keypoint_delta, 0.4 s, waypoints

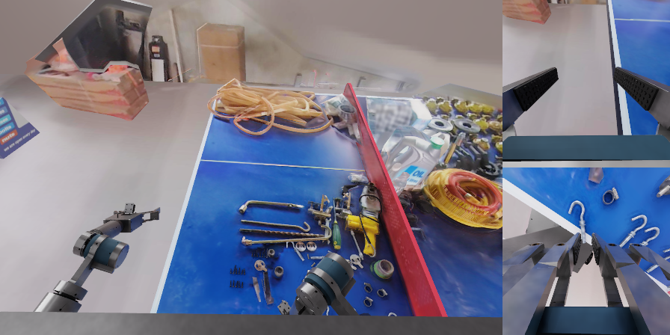R 116 831 122, 0 100 0, 87 0 49, 19. L -395 797 519, -1 69 72, 100 0 1, 93. Base. Camera 898, 1 73 69, 100 -2 0

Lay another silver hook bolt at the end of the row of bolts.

R489514499498499496502499506 B500500500
